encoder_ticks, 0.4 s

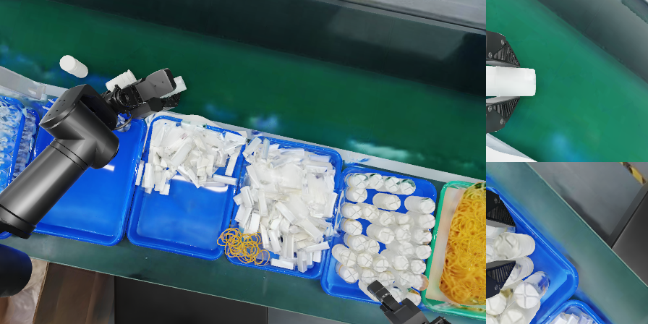R joints -17 -133 73 -127 17 -19 24, 136 -504 131, 1 -1 -100, 83 56 0, 45. L joints -73 3 -93 -35 36 31 -27, 653 -2 27, 40 -28 -87, -88 -37 -29, 39. Camera 424 -180 920, 3 -1 -100, -1 -100 1
1854,536,2877,598,2244,1837,2319,45,1220,2085,992,1653,2463,2406,1735,39

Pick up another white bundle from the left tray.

1853,531,2878,593,2245,1838,2320,46,1219,2089,993,1647,2463,2405,1737,24
